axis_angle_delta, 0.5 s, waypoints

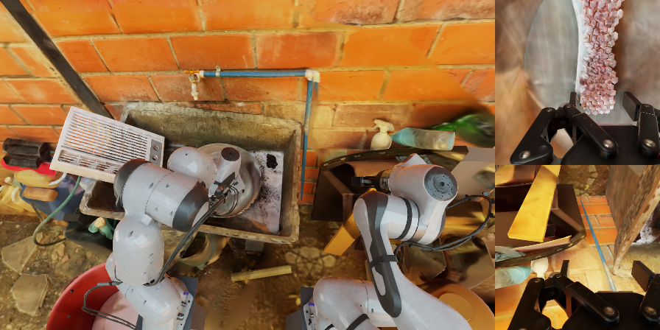R 349 -363 406, 48 0 -87, 1 100 1, 89. L 449 145 36, 2 12 -99, 100 -9 1, 69. Camera -109 21 1187, 53 2 -85, 7 -100 2

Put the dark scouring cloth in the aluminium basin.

left position: 1.4 -2.2 6.7; rotation: -0.30 0.00 0.95 3.8; gripper: 7.8
